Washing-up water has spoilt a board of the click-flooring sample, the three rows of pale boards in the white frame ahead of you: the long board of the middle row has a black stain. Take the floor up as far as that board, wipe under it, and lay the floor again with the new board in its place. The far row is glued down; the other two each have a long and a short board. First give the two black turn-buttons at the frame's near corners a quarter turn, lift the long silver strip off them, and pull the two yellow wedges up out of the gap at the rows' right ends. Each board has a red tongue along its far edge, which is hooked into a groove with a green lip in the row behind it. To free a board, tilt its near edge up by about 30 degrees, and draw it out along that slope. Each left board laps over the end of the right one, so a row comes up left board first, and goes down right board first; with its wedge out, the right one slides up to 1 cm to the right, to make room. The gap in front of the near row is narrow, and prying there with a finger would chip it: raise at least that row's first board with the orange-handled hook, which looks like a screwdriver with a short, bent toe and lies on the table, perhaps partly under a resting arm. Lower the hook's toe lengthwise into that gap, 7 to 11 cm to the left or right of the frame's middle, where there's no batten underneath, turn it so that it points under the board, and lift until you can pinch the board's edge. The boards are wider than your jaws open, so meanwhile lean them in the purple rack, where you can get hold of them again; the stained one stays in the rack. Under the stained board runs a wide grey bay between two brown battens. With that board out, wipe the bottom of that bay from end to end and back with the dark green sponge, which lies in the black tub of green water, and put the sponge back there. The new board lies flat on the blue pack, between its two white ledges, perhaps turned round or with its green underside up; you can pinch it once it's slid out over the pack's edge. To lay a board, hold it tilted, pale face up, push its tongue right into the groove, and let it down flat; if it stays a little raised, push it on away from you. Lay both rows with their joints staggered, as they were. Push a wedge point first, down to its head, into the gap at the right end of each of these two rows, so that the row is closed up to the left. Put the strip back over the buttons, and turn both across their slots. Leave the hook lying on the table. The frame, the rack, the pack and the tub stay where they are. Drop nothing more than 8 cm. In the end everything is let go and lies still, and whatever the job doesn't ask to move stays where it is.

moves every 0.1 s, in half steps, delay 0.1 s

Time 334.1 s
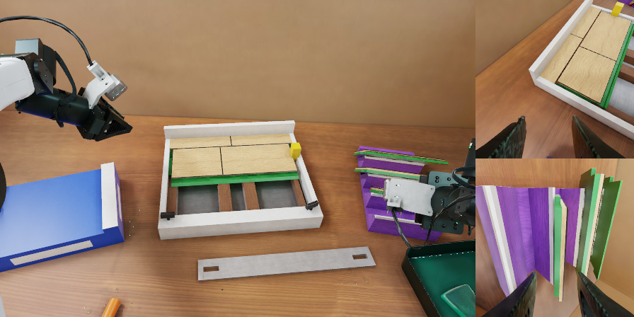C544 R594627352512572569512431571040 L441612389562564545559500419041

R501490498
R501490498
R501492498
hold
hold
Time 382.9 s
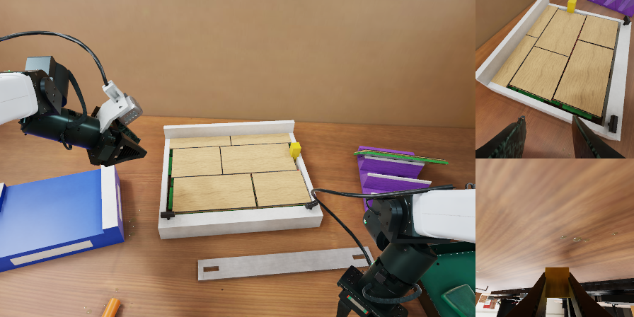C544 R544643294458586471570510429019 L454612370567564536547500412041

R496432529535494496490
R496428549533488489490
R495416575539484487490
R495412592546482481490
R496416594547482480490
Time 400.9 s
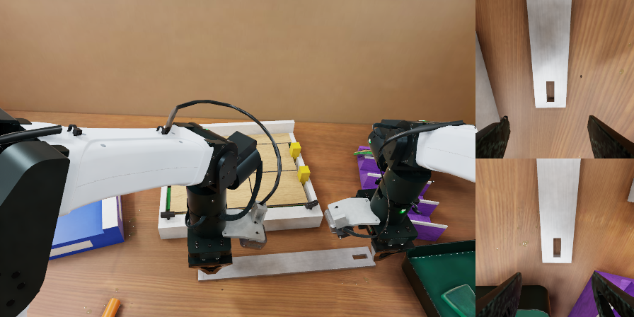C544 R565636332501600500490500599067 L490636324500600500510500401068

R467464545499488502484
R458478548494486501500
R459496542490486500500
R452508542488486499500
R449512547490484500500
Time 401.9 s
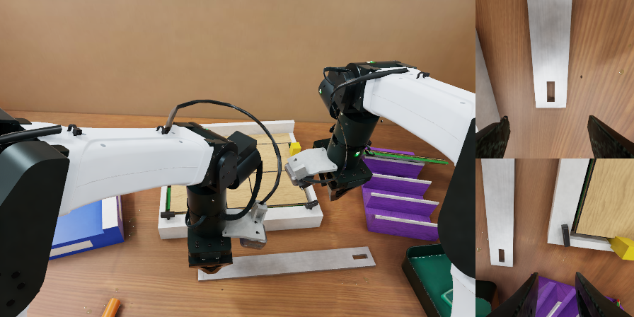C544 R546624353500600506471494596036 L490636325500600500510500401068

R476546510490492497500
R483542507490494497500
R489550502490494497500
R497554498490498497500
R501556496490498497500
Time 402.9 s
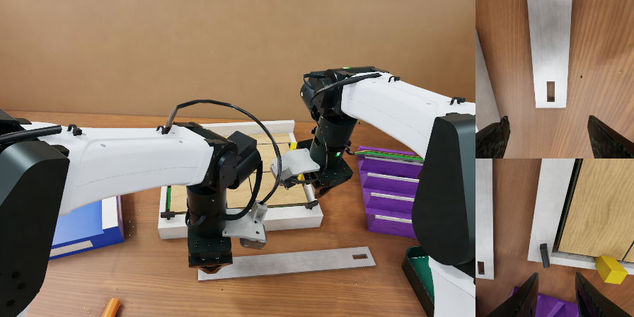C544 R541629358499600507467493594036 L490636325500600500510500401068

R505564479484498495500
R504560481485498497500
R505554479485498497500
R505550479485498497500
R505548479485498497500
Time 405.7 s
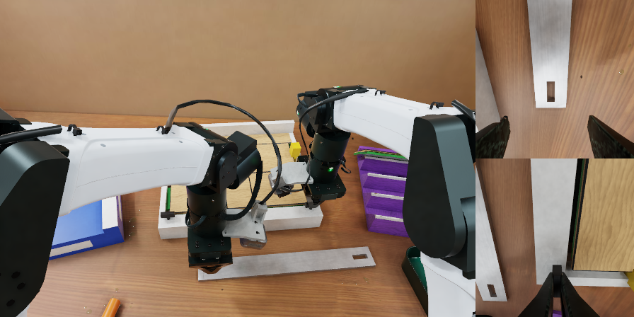C544 R542637355501600500486500599008 L490636325500600500510500401068

R499498504502506501500
hold
R500498503500504500528
R500498503500502500528
R499498504502502501515
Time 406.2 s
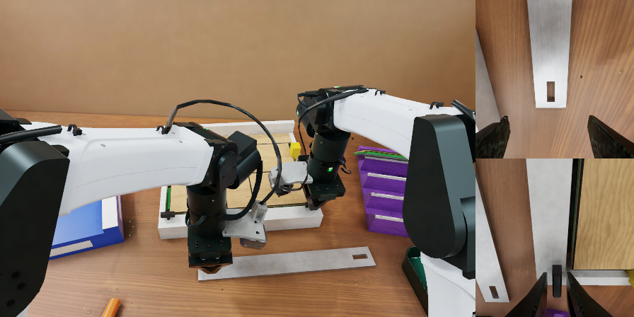C544 R542637355501600500489500599027 L490636325500600500510500401068

R499498504
hold
hold
R500480503506500502500
R500462503510500503500
R506444499513500502533
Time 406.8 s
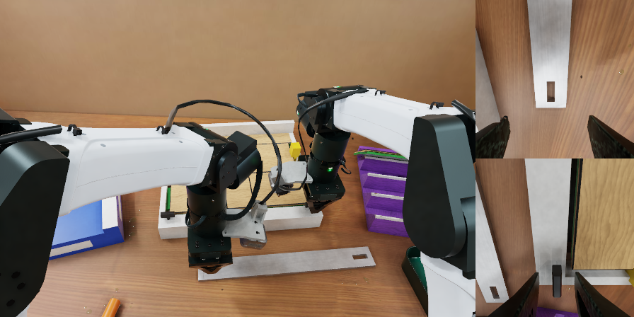C544 R542637355501600500490500599035 L490636325500600500510500401068

R509428494513500502533
R524422480512500501516
R535426466506500502500
R551442450
R560458437498498499500
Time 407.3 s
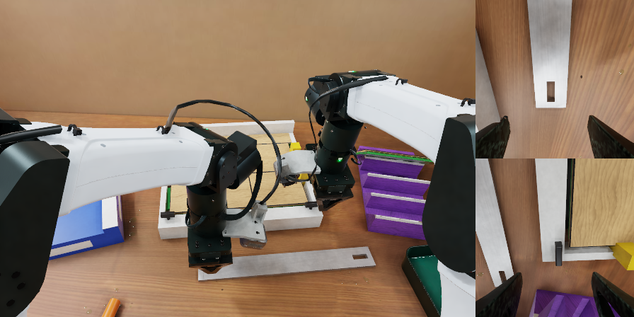C544 R544627353500600506491494599067 L490636325500600500510500401068

R563480430
R561494430496494499500
R558514433496494499500
R550522445
R541524451
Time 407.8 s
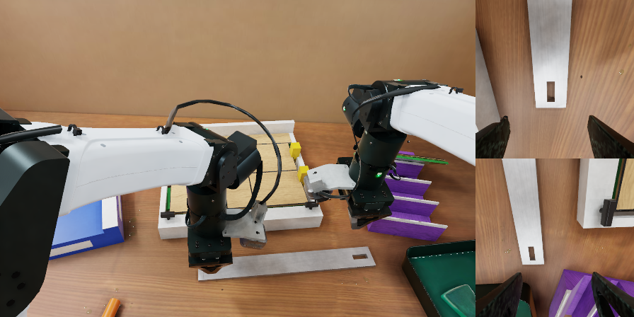C544 R556627341500600502492499600067 L490636325500600500510500401068

R527512463500494500500
R521510471
R516512477
R518514476
R515510476
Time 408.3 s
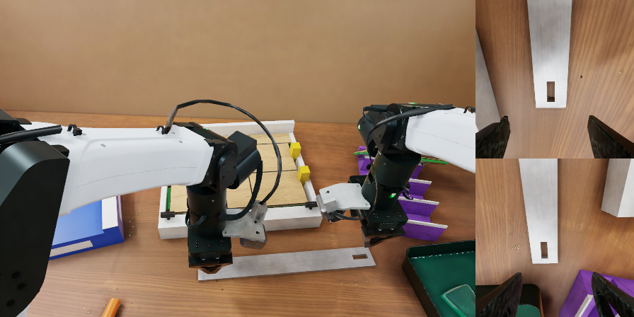C544 R561632336501600500492500600067 L490636325500600500510500401068

R514506481500496500500
R511504481
R512506484
R511508481
R511506481
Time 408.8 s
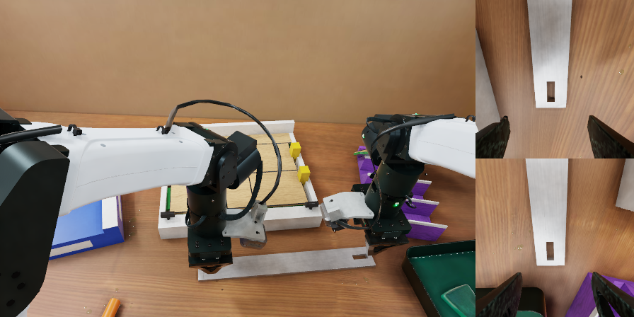C544 R563636334501600499491501600067 L490636325500600500510500401068

R509500484
R507494487
R504492491
R504492491
R504492491
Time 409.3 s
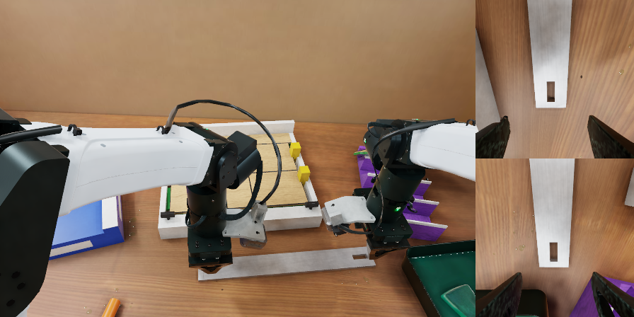C544 R564637333501600499491501600067 L490636325500600500510500401068

R503492492
R502496497
hold
hold
hold
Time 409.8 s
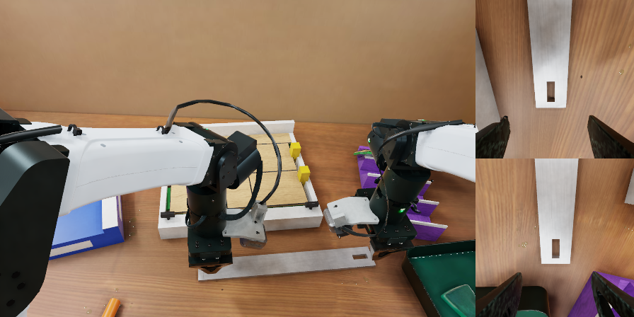C544 R565636332501600500490500599067 L490636325500600500510500401068

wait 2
R500518500 L500520500
R500538500 L499538502
R501534496 L495538496
R500538493 L486546485494500505500
R499540494 L485548484494500505500
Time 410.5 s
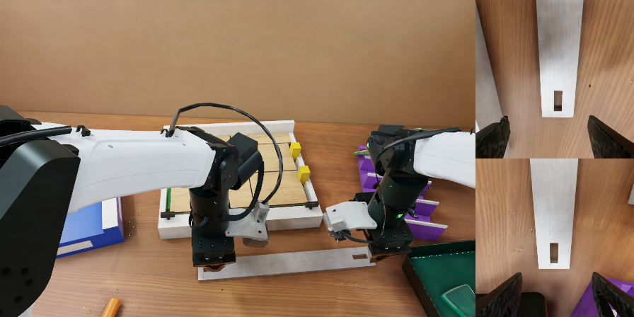C544 R565639332501600503490497599067 L492638327502600502510502401068

R500542493493500500500 L485546484494500505500
R500544490490500500500 L484544481494500505500
R499542492491500499500 L485540484495500504500
R499540492493500500500 L486538485495500504500
R499532492493500500500 L485530484494500505500
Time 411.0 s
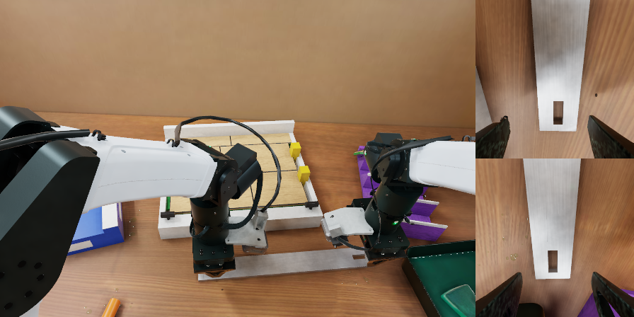C544 R565644333501600504490496599067 L492644327502600503510502401068

R499532492491500499500 L485530484494500505500
R500534493491500499500 L485532484495500504500
R499538492491500499500 L486536482494500505500
R500534490491500499500 L484532481494500505500
R500528490493500500500 L485524484494500505500
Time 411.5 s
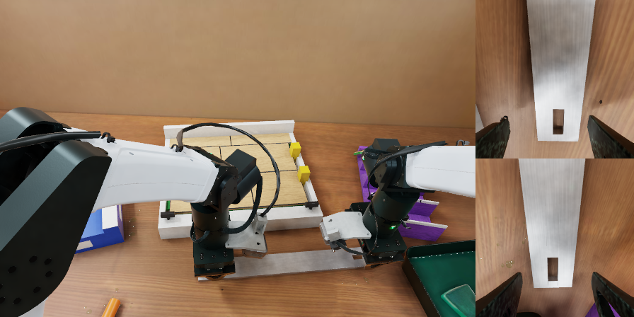C544 R565646333501600504490496599067 L492646327502600503510502401068

R499522492493500500500 L485518484495500504500
R499520492493500500500 L486518485495500504500
R499518494493500500500 L486518485495500504500
R500518493493500500500 L486518485495500504500
R499516494493500500500 L488514486
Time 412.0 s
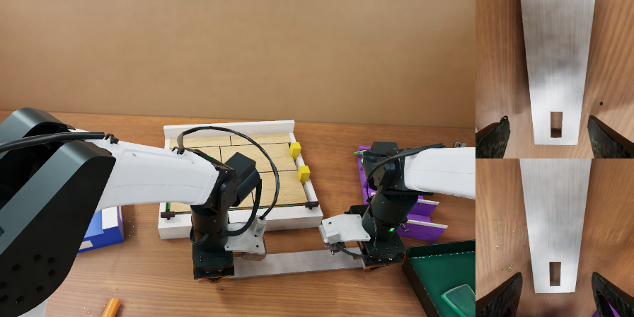C544 R565648332501600503490497599067 L492648326502600502510502401068

R500508497 L493508493
L497504498
R499498504
R499498504
R501498506
R501498506
R501496506
R501496506
R499496504
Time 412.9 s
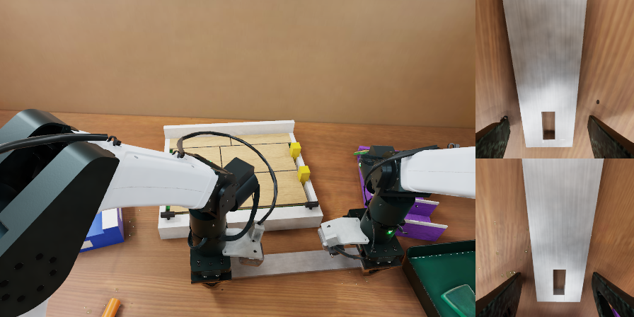C544 R565650331500600500490500599067 L490650324500600500510500400068

hold
hold
R502498501500502500466 L500500500500500500465
R503500500500500500466 L500498500500500500465
R501500498500500500483 L500500500500500500483
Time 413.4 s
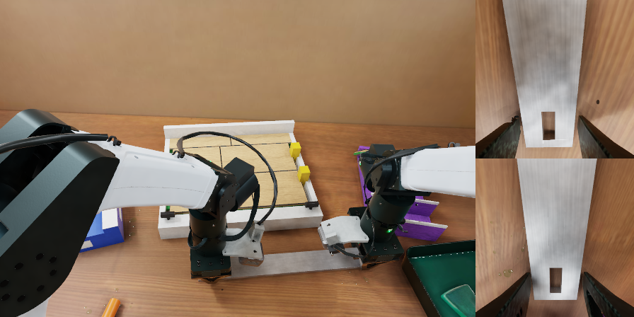C544 R565650332501600501490499599046 L490650324500600500510500400046

R498500499500500500492 L500500500500500500492
R498500499500500500492 L500498500500500500492
R501500498500500500492 L500500500500500500492
R501476498 L500474500
R500452497 L498450499
R499418502 L500416503
R499390514510500500490 L501388516510500500490
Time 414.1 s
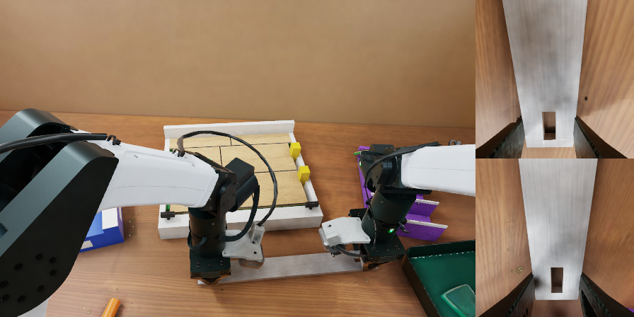C544 R565649330501600496490504599042 L490649322501600496510496401042

R500384524516500499490 L501382526516500499490
R498394526517500500490 L502392528518500499490
R493418527516500499490 L496416529516500499490
R487434525514500501490 L489430529513500499490
R476446532513502499490 L477442538513500499490
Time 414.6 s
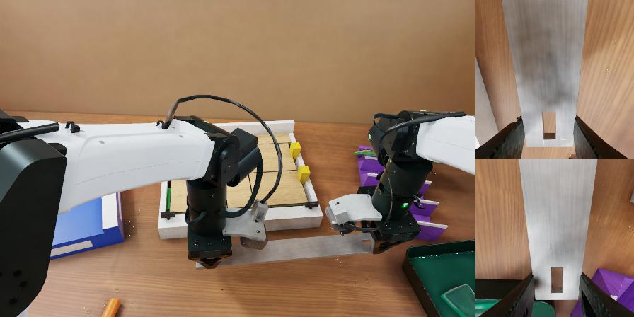C544 R565633331501600495490505599042 L490633323500600495510495401042

R466454540512500501490 L465450544513500499490
R447466556512500501490 L449460557513498499490
R434480563509500504490 L435468562509498501490
R427488566506500505490 L427474566507498500490
R429490567505500504490 L429478570
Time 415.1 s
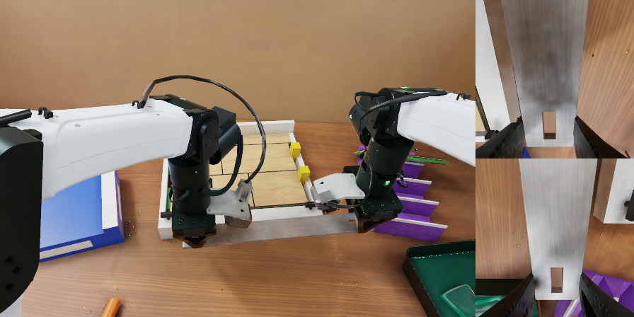C544 R557628339502600499489502599042 L482629331500600498511498401042

R435492562 L435484569
R444494553 L443484562
R460492538 L459484547
R468492531 L466482540
R470490528 L469482536
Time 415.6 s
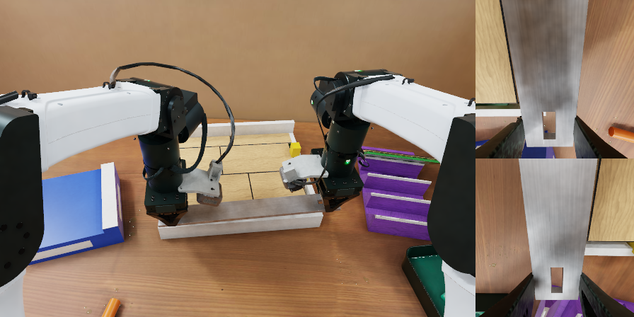C544 R546628349501600499488501599042 L472629341500600499512499401042

R476492522 L475482531
R485492514 L484484523
R494492508 L491482516
R496500509 L495490516
R496506512506502502490 L496496519
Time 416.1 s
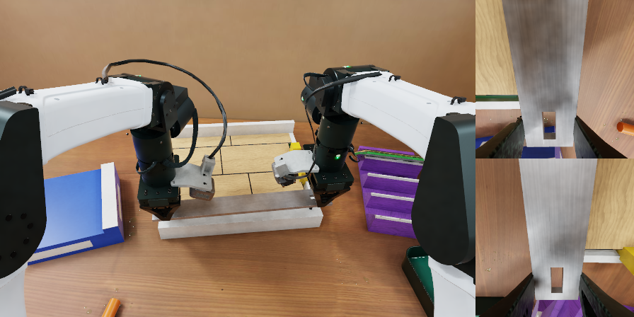C544 R543628352501600499488501599042 L468629344500600499512499401042

R496506512 L494496518
R496508509 L494498518506500499490
R496514509 L495502516
R497516508 L494506515
R496522505 L495510511
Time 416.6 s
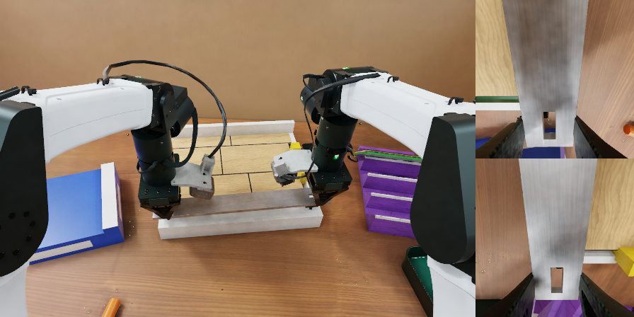C544 R542629354501600501489499599042 L468630346500600501511501401042

R498522503 L496512509
R496520502 L497510508
R498516499 L498506503
R498512496
R498510496
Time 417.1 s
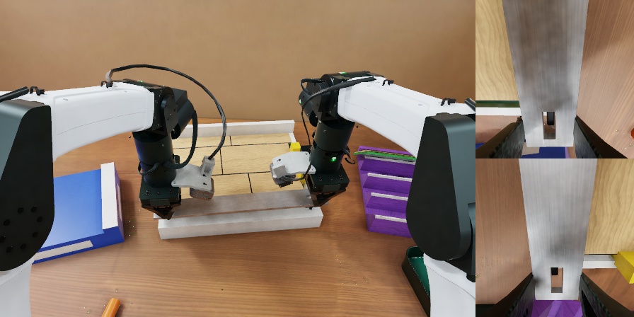C544 R542631355501600502489499599042 L468632347500600501511501401042

R498510496
R498510496
R500506497
L499496502
L499496502
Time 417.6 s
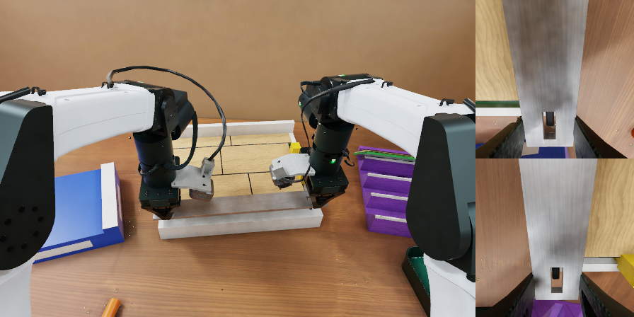C544 R542632355500600501489499599042 L467633347499600501511501401042

L499496502
L500496503
L502496501
L502496501
L502496501
L502496501
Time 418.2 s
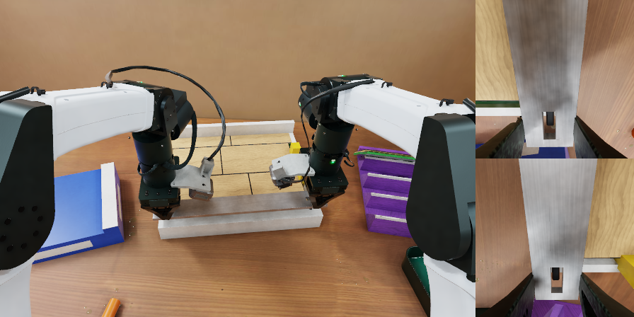C544 R542632355500600501489499599042 L467633347500600501511501401042

L502496501
L502496501
L502496501
L502496501
L502496501
L500496503
L500496503
L500496503
L500496503
L500496503
L500496503
R498506499 L502500501
R500510500 L502504501
R501512498498500499490 L502506501
R504512498 L504508498498500499490
R507512497496500495490 L508510499
R511512498496500495490 L511510498
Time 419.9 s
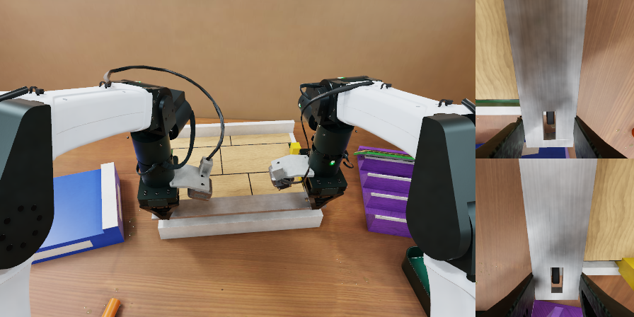C544 R541633355499600501489499599042 L467633347500600500511500401042

R510512500496500495490 L511510498
R510512500 L511510498
R508514499496500495490 L510514497
R508518499496500495490 L510516497496500499490
R506522499495500496490 L508520496
R504524498494500495490 L505522496494500501490
R505520496495500496490 L504520495
R501520498 L501518496
R502518497 L501516496
R502518494494500498490 L501516496
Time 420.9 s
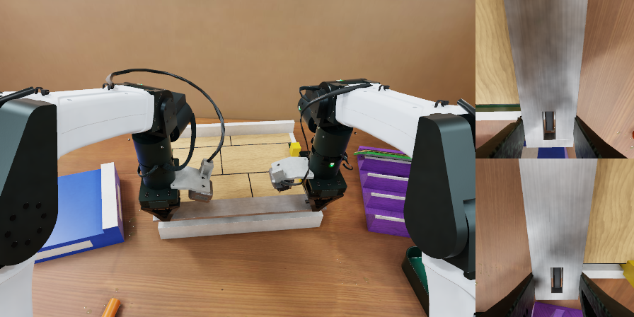C544 R542635355500600500490500599042 L467634347500600499511499401042

R501518496494500498490 L501516496
R502518497495500496490 L501514496
R501516498 L501514496
R501512498 L501510496
R501508498 L500506497
R501506498 L500502497
R501504498
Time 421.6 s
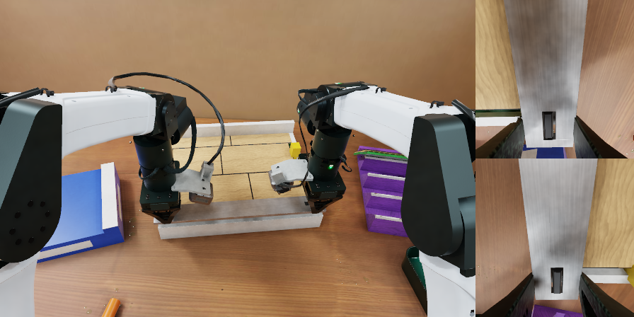C544 R542636355500600499489501599042 L467636347500600498511498401042

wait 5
R500508500 L498504499
R502512501 L498508499498500503490
R500516503 L497512500
R500518503 L499514502
R500512503 L499514502
R502506501 L499512502
L499510502
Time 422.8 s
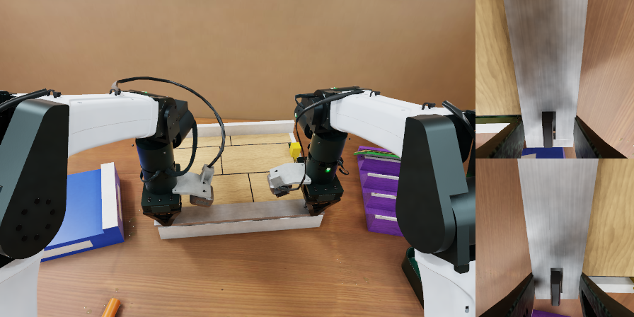C544 R542639355501600498489502599042 L467638347500600497511497401042

L498508503
L498508503
L498506503
L498508503
L498508503
L499506502
L497504500
hold
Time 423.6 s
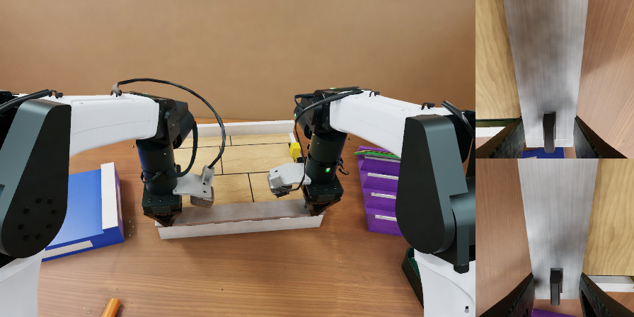C544 R542639355502600498489502599042 L467639347500600497511497401042

hold
R500502497498500503514 L500502500497500500514
R500502497498500503513 L498502499497500500513
R499500502499500504509 L499500502500502500509
R498498503 L501498506
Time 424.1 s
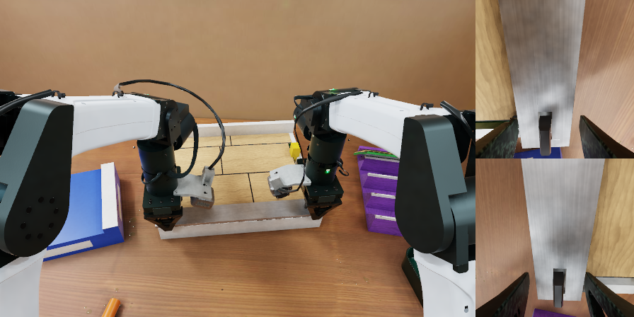C544 R542640355503600497489503599053 L467639346500600496513496401054

R498498503 L501500506
R498498503 L499498504
R496492505 L500492507
R496484505504500505500 L501484508506504499500
R497482508507500507500 L503482507508504499500
R498480506508500506500 L500480503510502497500
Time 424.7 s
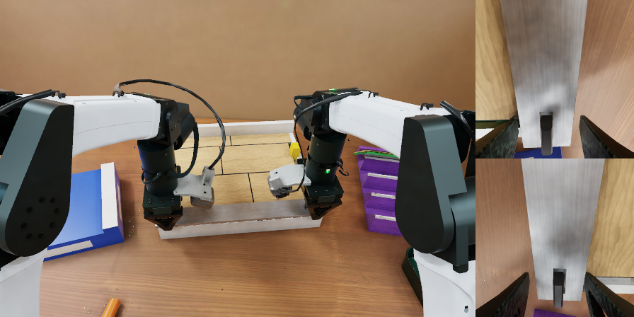C544 R542640355503600497489503599053 L467639347499600496513496401054

R499480502507500507500 L500480500507502497500
R499480502505500506500 L500480493
R499480502505500506500 L500480493
R498480503505500506500 L500480493
R499480502505500506500 L500480493
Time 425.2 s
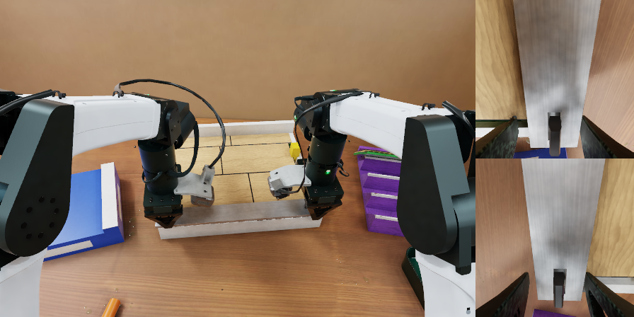C544 R542640355503600498489502599053 L467639348499600498513499401054

R499480502504500505500 L500480493
R498480503504500505500 L500480493
R496480505504498505500 L501482496
R494480505504498505500 L501488496
R494480505505498504500 L501496496
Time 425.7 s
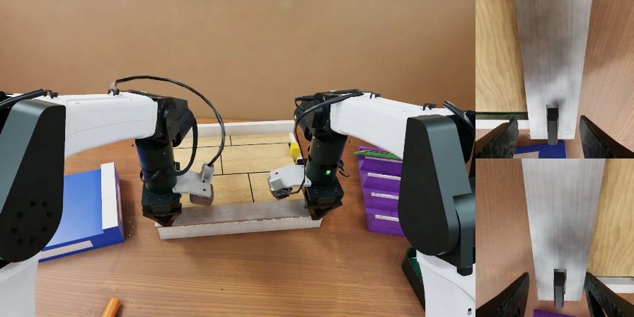C544 R542639354502600499489502599053 L467637348499600500512500401054

R496482505 L501500496
R496488505
R498494503
R498498503
R499498504
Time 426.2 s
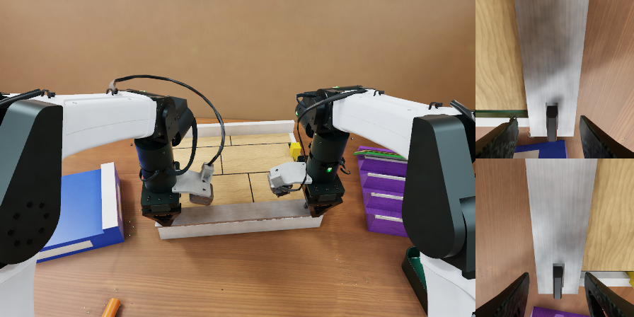C544 R542637355501600500489500599053 L467637347499600501512501401054

R499498504
R499498504
R499498504
hold
hold
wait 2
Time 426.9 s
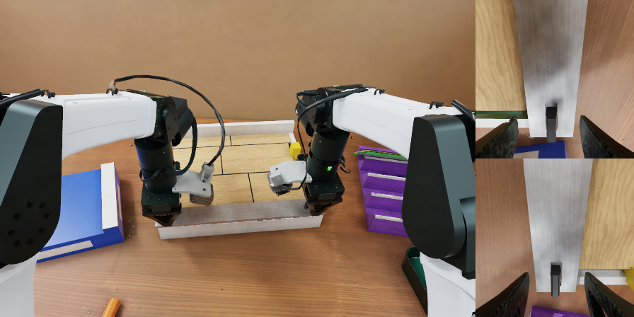C544 R541637355501600501489499599053 L467637347500600500512500401054

R500502500500500500460 L500500500500500500460
R500502500500500500460 L500500500500500500460
R500502500500500500473 L500500500500500500473
R500502500500500500491 L500500500500500500492
hold
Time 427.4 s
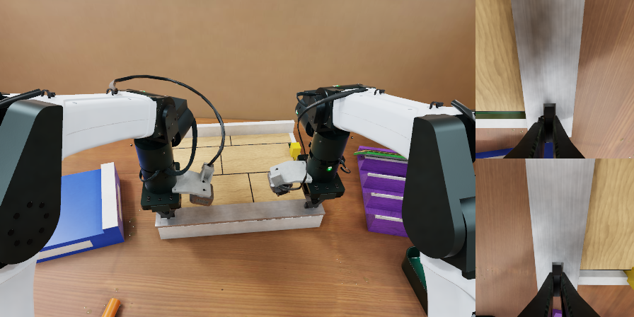C544 R541637355501600500489500599008 L467637347500600500512500401008

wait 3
R501502498499536502500 L500500500500464500500
R501502498499574502500 L500500500501428498500
R501502498499606502500 L499500502501396498500
R501502498498622503500 L499500502500378497500
R501502498498630503500 L499500502500370497500
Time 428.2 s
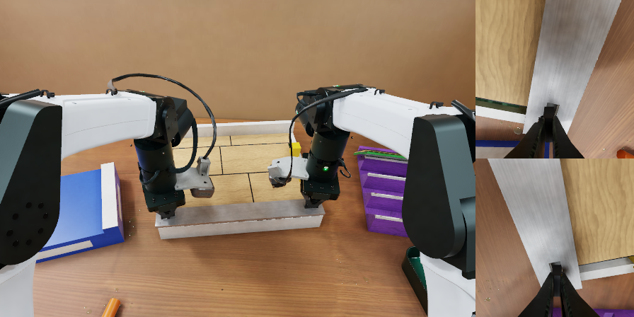C544 R542637355501600500512500599008 L467637347500600500534500406008

R500502500498634503500 L500500500500366497500
R500502500499638504500 L500500500500364497500
R500502500499638504500 L500500500500362497500
R500502497498632503500 L500500500500368497500
R498502496498628503500 L499500502500372497500
